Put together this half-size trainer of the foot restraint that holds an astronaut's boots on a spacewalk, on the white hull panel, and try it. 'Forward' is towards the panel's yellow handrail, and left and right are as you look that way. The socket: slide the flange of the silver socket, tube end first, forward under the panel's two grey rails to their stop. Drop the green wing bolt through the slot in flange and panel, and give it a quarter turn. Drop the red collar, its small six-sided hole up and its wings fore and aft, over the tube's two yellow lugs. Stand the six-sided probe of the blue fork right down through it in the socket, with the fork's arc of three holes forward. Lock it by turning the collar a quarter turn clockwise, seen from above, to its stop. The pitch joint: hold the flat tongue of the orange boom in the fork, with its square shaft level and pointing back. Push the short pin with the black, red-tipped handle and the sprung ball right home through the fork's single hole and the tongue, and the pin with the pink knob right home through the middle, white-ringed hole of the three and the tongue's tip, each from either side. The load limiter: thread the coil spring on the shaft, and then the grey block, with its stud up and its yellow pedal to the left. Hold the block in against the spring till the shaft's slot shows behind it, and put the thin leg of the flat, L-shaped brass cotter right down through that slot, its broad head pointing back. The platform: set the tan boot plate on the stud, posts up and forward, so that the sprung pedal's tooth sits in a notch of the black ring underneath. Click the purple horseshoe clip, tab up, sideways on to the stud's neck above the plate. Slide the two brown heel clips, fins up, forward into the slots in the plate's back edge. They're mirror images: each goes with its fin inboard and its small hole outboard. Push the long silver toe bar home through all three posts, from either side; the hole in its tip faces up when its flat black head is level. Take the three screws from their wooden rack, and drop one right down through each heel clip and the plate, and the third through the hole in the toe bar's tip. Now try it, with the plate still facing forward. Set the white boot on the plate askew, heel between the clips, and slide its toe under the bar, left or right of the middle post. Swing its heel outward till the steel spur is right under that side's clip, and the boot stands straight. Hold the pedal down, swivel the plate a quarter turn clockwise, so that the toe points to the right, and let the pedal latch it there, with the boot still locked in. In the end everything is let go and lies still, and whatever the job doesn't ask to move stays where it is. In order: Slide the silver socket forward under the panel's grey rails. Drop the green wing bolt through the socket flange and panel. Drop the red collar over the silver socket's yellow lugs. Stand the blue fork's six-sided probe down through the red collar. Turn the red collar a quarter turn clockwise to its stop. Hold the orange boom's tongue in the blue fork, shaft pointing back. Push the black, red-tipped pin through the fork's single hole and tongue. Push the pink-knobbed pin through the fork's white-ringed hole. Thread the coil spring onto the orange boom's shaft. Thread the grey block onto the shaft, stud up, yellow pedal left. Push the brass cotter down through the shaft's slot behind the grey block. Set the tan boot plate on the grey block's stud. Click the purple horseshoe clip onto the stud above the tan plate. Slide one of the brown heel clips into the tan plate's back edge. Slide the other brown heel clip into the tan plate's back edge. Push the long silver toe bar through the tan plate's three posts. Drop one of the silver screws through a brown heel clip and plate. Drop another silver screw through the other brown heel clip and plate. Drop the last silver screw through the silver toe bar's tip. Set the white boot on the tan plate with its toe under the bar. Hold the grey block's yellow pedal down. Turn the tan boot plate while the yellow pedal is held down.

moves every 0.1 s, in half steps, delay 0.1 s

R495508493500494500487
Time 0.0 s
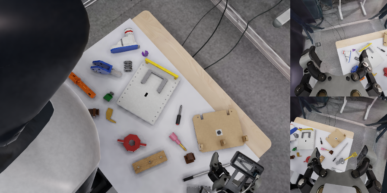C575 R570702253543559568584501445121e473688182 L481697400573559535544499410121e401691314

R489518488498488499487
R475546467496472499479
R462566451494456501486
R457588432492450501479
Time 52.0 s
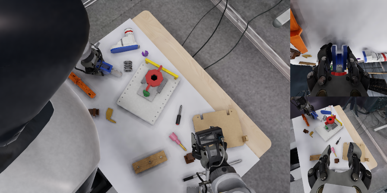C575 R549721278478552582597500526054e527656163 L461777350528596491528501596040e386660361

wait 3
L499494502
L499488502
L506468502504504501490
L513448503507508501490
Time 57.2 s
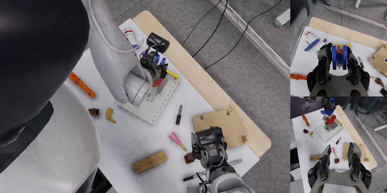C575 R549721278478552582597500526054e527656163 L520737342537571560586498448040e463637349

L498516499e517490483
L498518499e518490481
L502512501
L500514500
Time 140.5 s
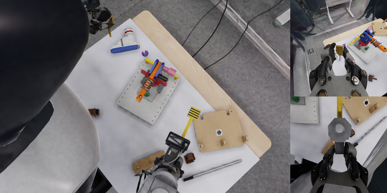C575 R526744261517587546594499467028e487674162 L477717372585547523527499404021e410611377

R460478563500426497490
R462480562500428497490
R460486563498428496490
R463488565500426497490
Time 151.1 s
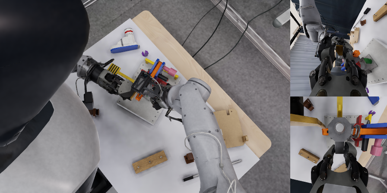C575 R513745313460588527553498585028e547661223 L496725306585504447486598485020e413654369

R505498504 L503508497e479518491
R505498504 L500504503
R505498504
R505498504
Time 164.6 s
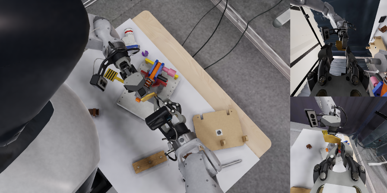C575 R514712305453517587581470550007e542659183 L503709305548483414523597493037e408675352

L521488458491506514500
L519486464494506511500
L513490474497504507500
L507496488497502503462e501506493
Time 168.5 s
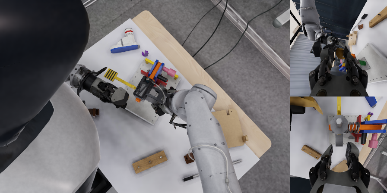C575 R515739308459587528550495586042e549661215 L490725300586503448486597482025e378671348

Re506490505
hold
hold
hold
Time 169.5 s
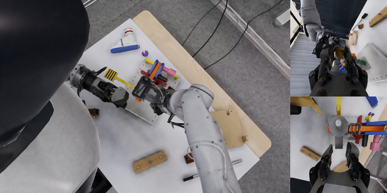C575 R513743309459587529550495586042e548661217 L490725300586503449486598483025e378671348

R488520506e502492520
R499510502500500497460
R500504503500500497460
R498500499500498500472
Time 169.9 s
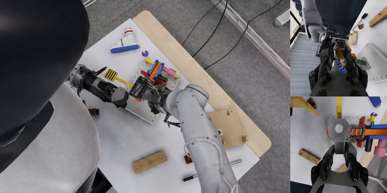C575 R511746310459587529551495586028e548661220 L490725300586503449486598483025e378671348

R498500499500498500473
R500502500500500500473
R500502500500500500473
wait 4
R500496500497504500490
R501492498493508499490
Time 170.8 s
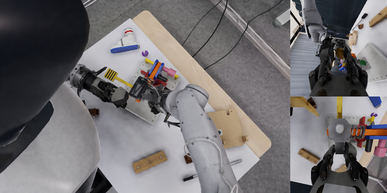C575 R511746310459587528551496586028e548661220 L490725300586503449486598483025e378671348

R503492503496504499490
R505496509
R507496513
R509496515e506486515
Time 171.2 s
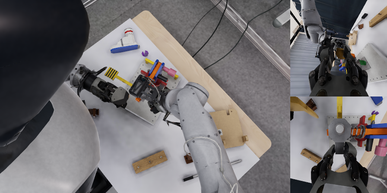C575 R511745310460588527552498585028e548660221 L490725300586503449486598483025e378671348

R510496516e507484516
R511496512
R508496509
R506496505
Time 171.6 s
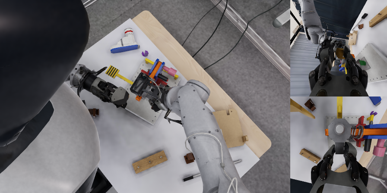C575 R512745312460587527552498585028e549659223 L490725300586503449486598483025e378671348

R506496505
R505496504
R505496504
R505496504
R505496504
R505496504
R505498504
R505498504
R505498504
R503498503
R503498503
R503498503
R502498504
R502500504
R503500503
R503500503
R503498505
R505498507
R505500507
R503500505
R503498503
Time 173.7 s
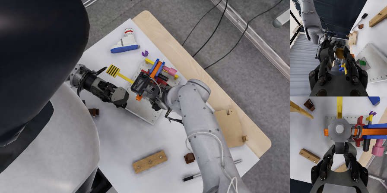C575 R512745312460587527552498585028e549659223 L490725300586503449486598483025e378671348

R505498504
R503498505
R503498505
R503498505
R503498505
R503498505
R503498505
R503498505
R503498505
R503498505
R503498505
R503498505 L510502503498502499490
R503498505 L522504508
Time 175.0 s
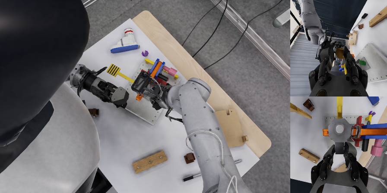C575 R513745313460588527552498585028e549659224 L490726300586503448486597482025e379671347

R503498505 L541506516495502496490
R503498505 L553510517494502495490
R503498505 L541510516
R503498505 L525508507498500496490
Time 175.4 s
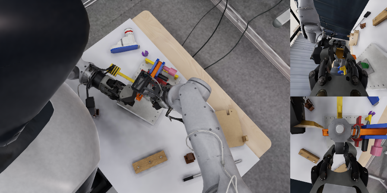C575 R513745313460588527552498585028e549659224 L498728303585500447487597479025e385675346

R503498505 L510504503
R503498505 L507500501
R503498505 L504496501
R503498505 L504496501
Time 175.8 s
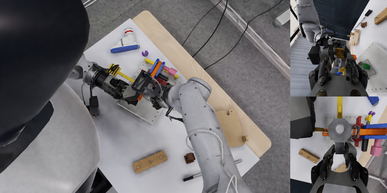C575 R513745313460587527552498585028e549659224 L500729304585498447488597479025e387676346

R503498505 L503496500
R503498505 L503496500
R503498505 L503496500
R503498505 L503496500
R503498505 L503496500
R503498505 L503498500
R503498505
R503498505
R503498505
R503498505 L502500501
R503498505 L503502503500502500490
R503498505 L503506503
R503498505 L502508504
R503498505 L500510503
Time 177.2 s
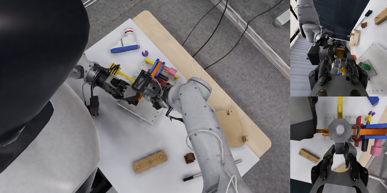C575 R513745313460587527552498585028e549659224 L500729304584498446489597479025e388677346

R505498507 L500510500
R505498507 L500514500
R503498505 L500518500
R503498505 L500500500500500500490
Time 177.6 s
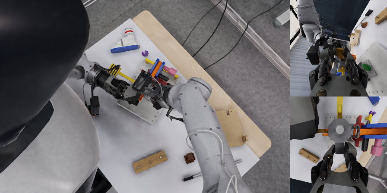C575 R513745313460588526552498585028e549659225 L500730304584497446490597479025e389677345

R501496506 L500500500
R501496506
R501498506
R502498507
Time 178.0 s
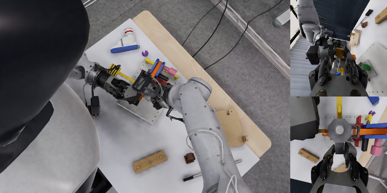C575 R513745313460588527552498585028e549659224 L500730304584497446490597479025e389678345

R503498505 L498504496504500501490
R503498505 L497504495506500502490
R502496504 L497504495
R502498504 L497506497
R501498506 L497508497
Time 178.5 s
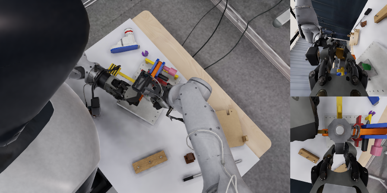C575 R513745313460588527552498585028e549659225 L501730304584499446489598481025e389677345

R502498507 L497510497
R503498505 L497510497
R503498505 L497510497
R503498505 L497512497
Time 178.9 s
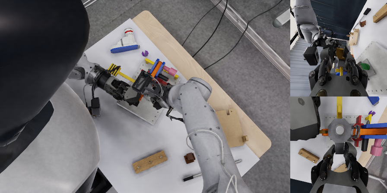C575 R513745313460588527552498585028e549659225 L500732303584499446489598481025e389678345

R503498505 L498514499
R503498505 L498514499
R503498505 L498514499
R503498505 L498514499
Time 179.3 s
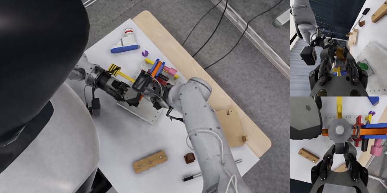C575 R513745313460588527552498585028e549659225 L500734303584499446489598481025e391679344

R503498505 L498514499
R503498505 L498512499
R503498505 L500510497
R503498505 L500510497
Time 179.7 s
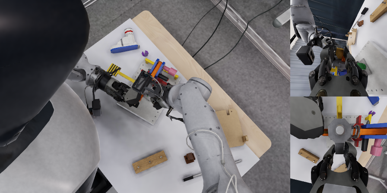C575 R513745313460588527552498585028e549659225 L500736303584499446489598481025e392680343

R503498505 L498508499
R502496504 L498506499
R501496506 L498504499
R501498506 L498504499
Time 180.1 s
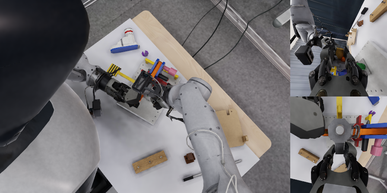C575 R513745313460588526552498585028e549659224 L500737303584499446490598481025e392680342

R501498506 L498504499
R501496506 L498504499
R501496506 L498504499
R501498506 L498504499
R501498506 L498504499
R501496506 L498504499502500501514
R502496504 L498504499502500501512
R502496504 L498504499502500501510
R502498504
R502498504
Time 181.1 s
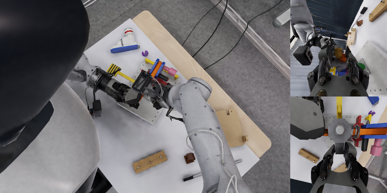C575 R513745313460588527552498585028e549659224 L501738303584500446489598482035e392680342

R503498505
R502498507
R502498507
R503498505
R503498505
R503498505
R502498504
R502498504
R502498504
R502498504
R500498503 L493498502
L486498501
R498498499 L475502505
R497498497 L470502509
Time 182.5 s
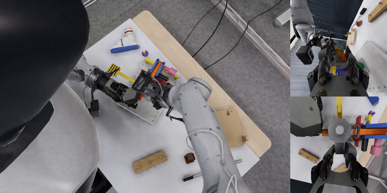C575 R513745314460587527553498585028e549659224 L498737303584499446489598482036e391679343

R497498495 L467502512
R495500493e507486501 L469500516
R497500495500500500514e506488502 L483500512
R498498496500500500514 L496500505
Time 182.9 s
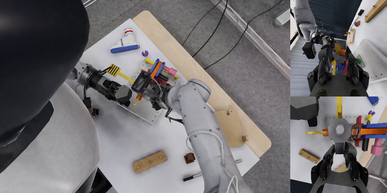C575 R513745313460588528553497585029e549658224 L492738306584500446489598482036e387678344

R497500497500500500511
R493502497
R494502495
R494502495
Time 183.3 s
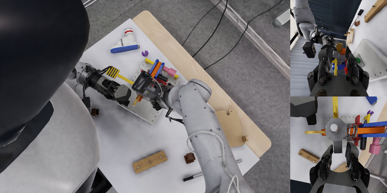C575 R513745313461587528554497584040e550657224 L492738306584500446489598482036e387677344

R494502495
R494502495
R494502495
R494504495
R495504496
R497502497
hold
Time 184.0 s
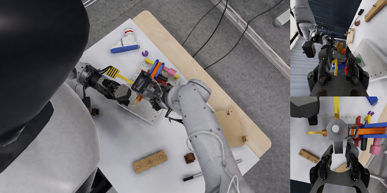C575 R513745313460587528553497585040e550657224 L492738306584500446489598482036e387677344

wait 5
R501496496 L494498501497500500500
R505490494 L490496502
R519474489500502500500 L482482522487490507500
R528462487500506500500 L478468544477480512500
R545470482497526500500 L476460568464470519500
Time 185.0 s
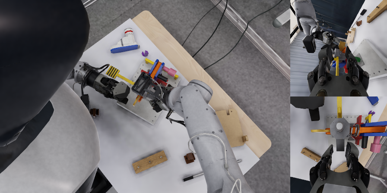C575 R515741310460587528554498584040e551655220 L490734310588498453486595471036e382674345

R557484474496544499500 L476454586453464523500
R569504463493562502500 L477454595449462525500
R571518457492574504500 L479458596449460525500
R576528451489578504500 L480462595449460525500
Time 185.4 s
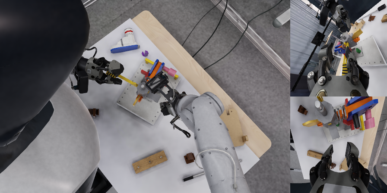C575 R526740306471588537580501560040e552653211 L487726327597501477484577438036e372665349

R573526451489578504500 L479466593447460527500
R575526452489580504500 L479470593449460528500
R572526453489578504500e479524452 L479472593450460527500
R573526451490578502500e476528460 L481476593449460525500
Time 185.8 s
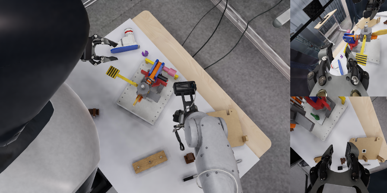C575 R541745297492591541600506505040e550655200 L483720347598518504496543410036e365652353

R569528453492580504500 L481480593449460525500
R569528453491578505500 L482488586456464523500
R575526455492578504500 L485494578460468521500e505442525
R576526456492580501500 L490498554473480514500e508462519
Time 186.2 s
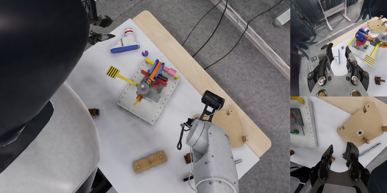C575 R556751287512594532585507448040e546660195 L479718366589540521519508402036e363640358

R572526458490580502500 L498496532487490507500
R571526460492576504500 L497502513495496503500
R573526461493574502500e469548519 L501496508
R558532470494560501500e462556521 L499498504
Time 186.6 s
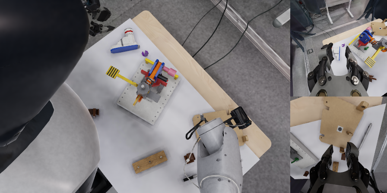C575 R571756277524596514543503410040e543666196 L478718371585547522526499403036e364636360

R538540479496544505500 L499498504
R516534487496524505500 L499500504
R498530496501514506500e458542520 L499500504
R498514499e477520510 L499500504
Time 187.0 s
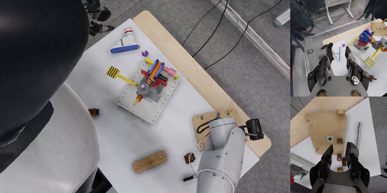C575 R579761273526596505519500402040e533678200 L478718371585547522526499403036e364636360

R497506500
hold
R504500498
R504500498
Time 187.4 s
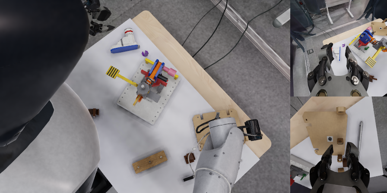C575 R578763274525597505518501402040e531680201 L478718371585547523526499403036e364636360

R504500498
hold
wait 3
R503506500
R504514501
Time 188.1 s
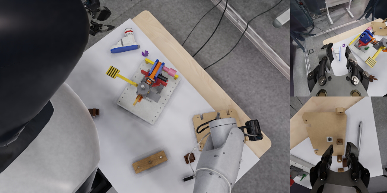C575 R578763273525597505518501402040e531681202 L478718372585547523526500403036e364636360

R510528500
R512540502498502499500
R509534502e480518525
R505522504e481516521
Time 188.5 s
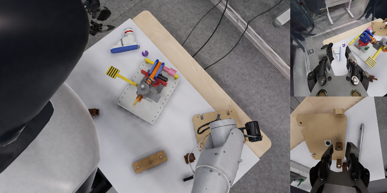C575 R581769273527596504517499402040e529682205 L478718372585547523526500403036e364636360

R497512503502502501460
R496506499500500500460
R498500499500500500474
R500500500500500500478
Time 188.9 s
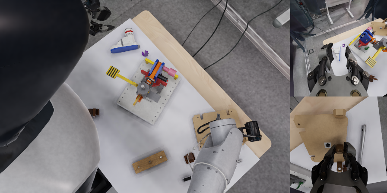C575 R581771274526596504517500401024e527684207 L478718372585547523526500403036e364636360

R500500500500500500478
R500500500500500500478
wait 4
R500494500
R500488500
R497462503500498500490
R496442505500494500490
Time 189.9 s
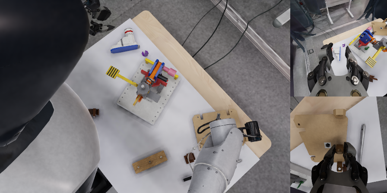C575 R580769273525597504516500401024e528683206 L478718372585547523526500403036e364636360

R492418517500482497490
R481406521500472497490e517482470
R466402532501460496490e514482473
R456408539503456497490
